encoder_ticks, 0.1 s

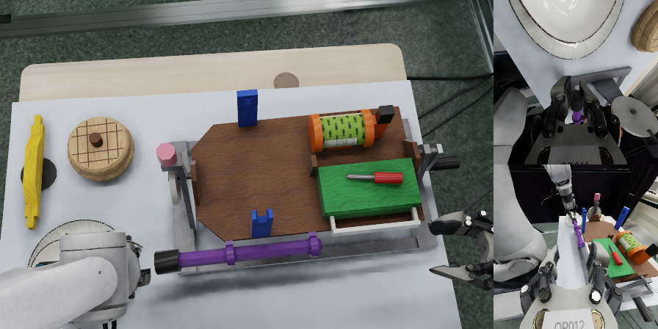R joints -4 6 -21 -112 -48 -57 -34, 299 -205 247, 13 99 -9, 99 -13 0, 55. L joints 17 -25 7 -128 -140 19 67, 335 230 105, 26 1 -97, 97 4 26, 12. Camera 129 62 1014, 37 -3 -93, -7 -100 0
2001,2118,1804,774,1500,1405,1658,55,2244,1760,2123,588,450,2259,2812,12

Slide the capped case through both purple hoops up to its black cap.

2001,2118,1804,774,1500,1405,1658,56,2244,1760,2123,588,450,2259,2812,7
